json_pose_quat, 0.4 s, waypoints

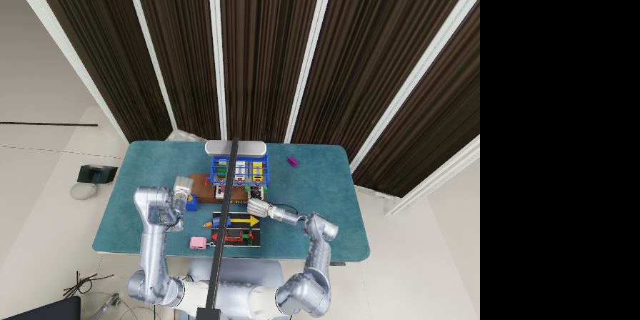R 465 -90 85, 50 2 -86, -2 100 1, 16, tips -19 100 102, -38 115 130, -34 77 77, -48 82 64, -65 80 58. L 454 250 155, 0 -1 -100, 100 -3 0, 31, tips -5 98 117, 12 121 147, 13 82 72, 32 78 72, 49 80 66. Camera -93 -35 1273, 56 3 -82, 5 -100 0
{"right": {"position": [0.465, -0.090, 0.085], "rotation": [0.261, -0.010, 0.965, 0.006], "gripper": 0.016, "thumb": [-0.019, 0.100, 0.102], "index": [-0.038, 0.115, 0.130], "middle": [-0.034, 0.077, 0.077], "ring": [-0.048, 0.082, 0.064], "little": [-0.065, 0.080, 0.058]}, "left": {"position": [0.454, 0.250, 0.155], "rotation": [0.003, 0.717, 0.697, -0.002], "gripper": 0.031, "thumb": [-0.005, 0.098, 0.117], "index": [0.012, 0.121, 0.147], "middle": [0.013, 0.082, 0.072], "ring": [0.032, 0.078, 0.072], "little": [0.049, 0.080, 0.066]}}

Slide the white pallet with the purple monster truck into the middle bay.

{"right": {"position": [0.465, -0.091, 0.083], "rotation": [0.260, -0.009, 0.966, 0.003], "gripper": 0.000, "thumb": [-0.019, 0.099, 0.102], "index": [-0.038, 0.114, 0.130]}, "left": {"position": [0.455, 0.249, 0.146], "rotation": [-0.001, 0.701, 0.713, 0.001]}}
